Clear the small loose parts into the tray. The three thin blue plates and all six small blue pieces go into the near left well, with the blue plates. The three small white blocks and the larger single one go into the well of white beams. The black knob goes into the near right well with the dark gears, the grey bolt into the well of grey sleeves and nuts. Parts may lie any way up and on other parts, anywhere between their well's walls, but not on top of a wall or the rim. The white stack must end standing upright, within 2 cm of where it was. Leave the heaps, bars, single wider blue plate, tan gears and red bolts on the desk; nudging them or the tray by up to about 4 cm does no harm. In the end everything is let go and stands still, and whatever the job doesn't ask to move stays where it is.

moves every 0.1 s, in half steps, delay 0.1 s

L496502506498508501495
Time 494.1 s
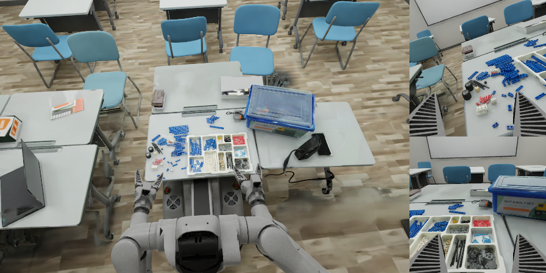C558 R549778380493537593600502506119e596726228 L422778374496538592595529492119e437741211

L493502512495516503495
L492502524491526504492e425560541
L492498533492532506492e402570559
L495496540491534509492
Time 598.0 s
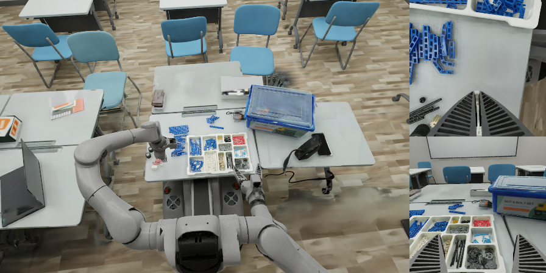C558 R549778380493537593600502506119e596726228 L437804400500600500519499402005e396672346

L545506496498490501500
L544508494498490501500
L560504500498486501500
L572504498498486501500e561506530
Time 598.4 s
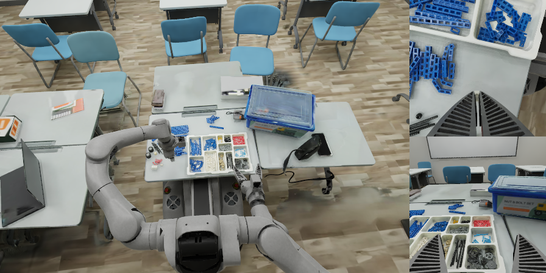C558 R549778380493537593600502506119e596726228 L449804401500600500528500404005e403674351

L546506493498490501500e549494518
L546500502499492503500
L562498508500488500500
L576502501498486501500
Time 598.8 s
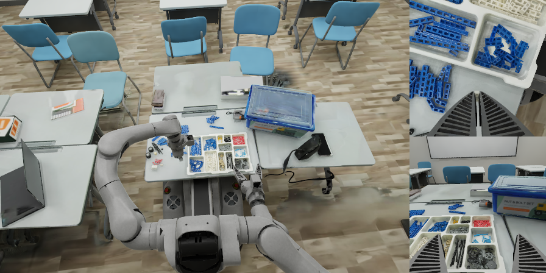C558 R549778380493537593600502506119e596726228 L460804402500600499535499406005e413675355

L546506493498490501500e557494512
L548506494498490501500e563486507
L567490514503488501500
L580494510500488500500
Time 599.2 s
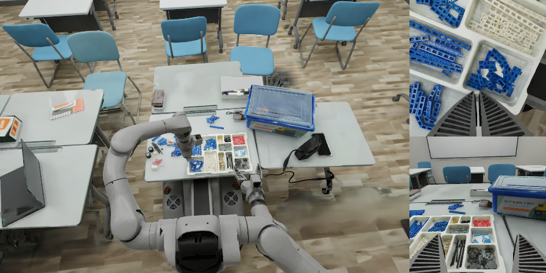C558 R549778380493537593600502506119e596726228 L472805402500600499544499410005e424675358

L550502498498492501500
L550502498498490501500e565490497
L562500499500488500500e582486491
L571492514504490500500
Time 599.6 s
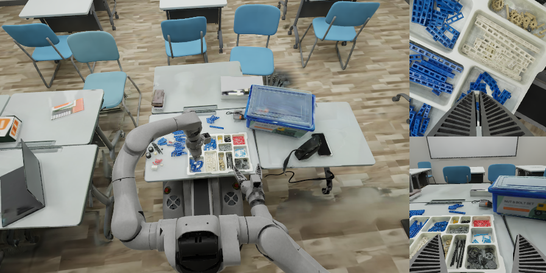C558 R549778380493537593600502506119e596726228 L483806402499600497551498414005e437677359

L551494508502492499500
L538502499500492500500
L534506497498494501500e559496484
L531506496498494501500e562492481
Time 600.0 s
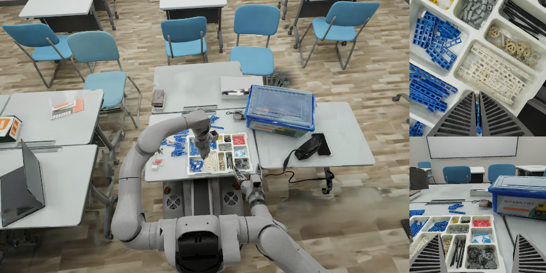C558 R549778380493537593600502506119e596726228 L492806403499600498556499417005e448676358

L537494507
L527496505502498499500
L517500498
L509506496e524498490
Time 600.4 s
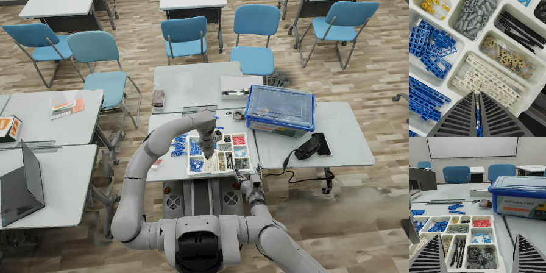C558 R549778380493537593600502506119e596726228 L498806404500600499558499419005e456676355

L505510496498498501500e524498490
L514504502
L511506499
L507508496499498498500
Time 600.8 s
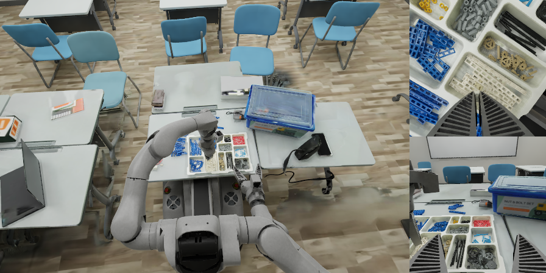C558 R549778380493537593600502506119e596726228 L499808404499600499559500419005e460677354

L505506496
L504502498
Le509496496
hold
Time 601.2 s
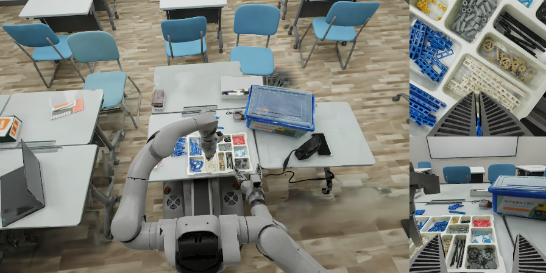C558 R549778380493537593600502506119e596726228 L499809404499600498560499420005e460678354

L506496499
L505498497
L503500496
L503500496
L503498496
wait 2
L502498499500500500514
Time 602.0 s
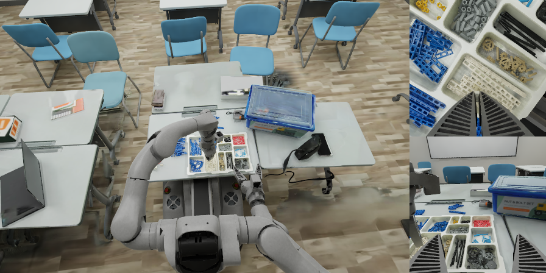C558 R549778380493537593600502506119e596726228 L500809404499600498560499420005e461677354

L502498499500500500511
L500500500500500500506
hold
hold
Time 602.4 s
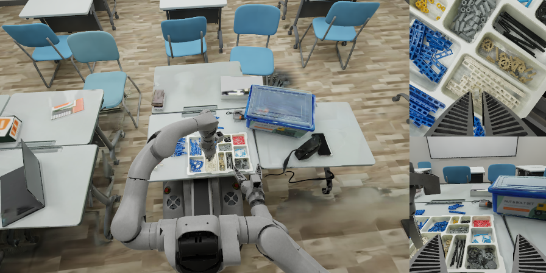C558 R549778380493537593600502506119e596726228 L500809404499600498559499420015e461677354

hold
L490490498
L483480497
L459482498500506500500
L439488499499512498500
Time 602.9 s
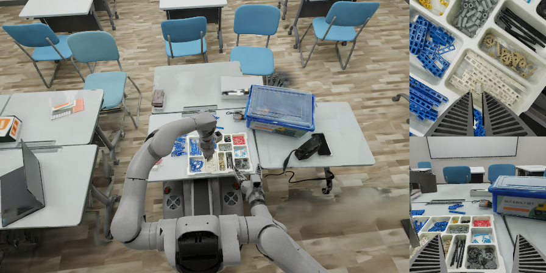C558 R549778380493537593600502506119e596726228 L496807403499600498559499419015e458675354

L449492501499510498500
L446494500502510499500e462468496
L437498498502514499500e455464495
L428492499502516499500
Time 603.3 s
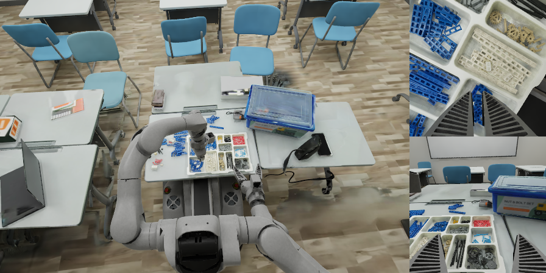C558 R549778380493537593600502506119e596726228 L485807402499600498552499414015e449669355

L428494498500514500500
L427496496500514500500
L429496497499514498500
L431496496499514498500
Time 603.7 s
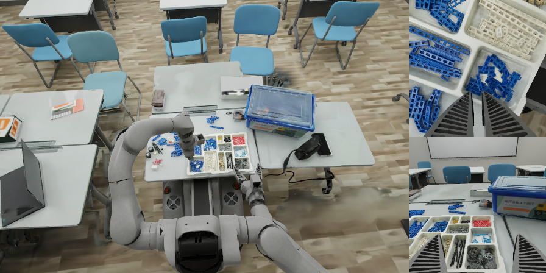C558 R549778380493537593600502506119e596726228 L470806401499600498542499409015e438663354

L429496497502516499500
L431496496502516499500
L431496496499514498500
L431496496499514498500
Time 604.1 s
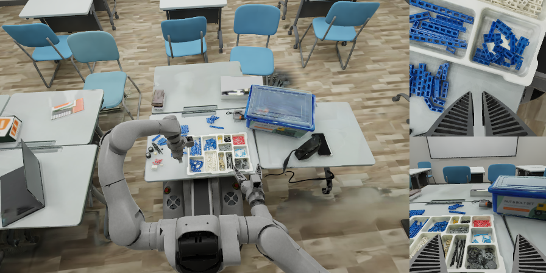C558 R549778380493537593600502506119e596726228 L455806400499600498532499405015e427660352

L431496496501514497500
L433494495501516497500e442492482
L438494497502514499500
L449496496500510500500
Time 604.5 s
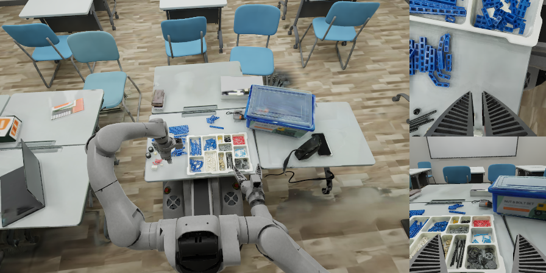C558 R549778380493537593600502506119e596726228 L441806399499600499521499402015e418658349

L466496499499508498500
L474502502499506498500
L475506499500506500500
L475506499502506499500
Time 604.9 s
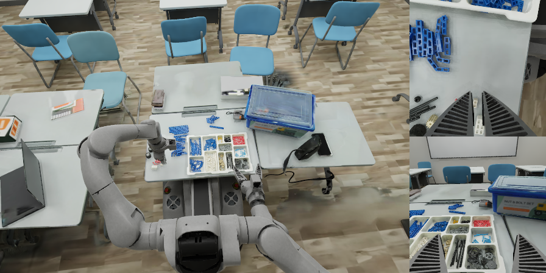C558 R549778380493537593600502506119e596726228 L433806399499600498516498401015e413657347

L481504498
L485502501500504500500
L489502501
L492504502
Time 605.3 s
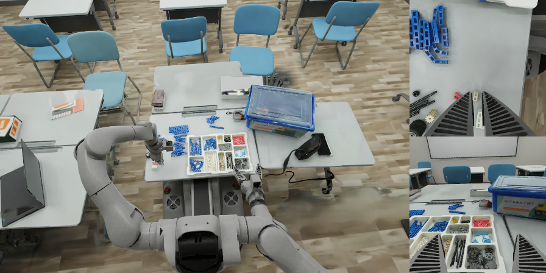C558 R549778380493537593600502506119e596726228 L430807398499600498514498401015e411658346

L495508503
L495510503
L494512501500502500500
L496510500
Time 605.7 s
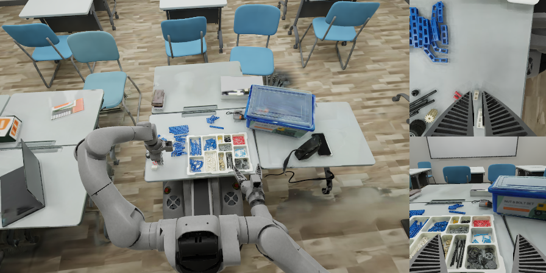C558 R549778380493537593600502506119e596726228 L429809398499600498513498401015e410658347

L496506502
L497502504
hold
Le490504498
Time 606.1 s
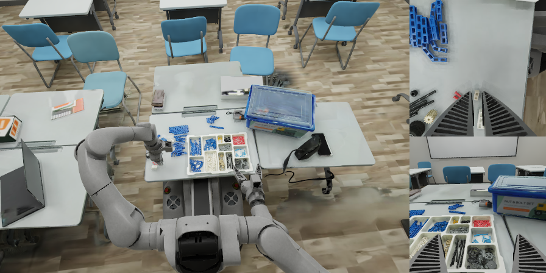C558 R549778380493537593600502506119e596726228 L429809398500600498513498401015e410659347

Le490504498
hold
hold
hold
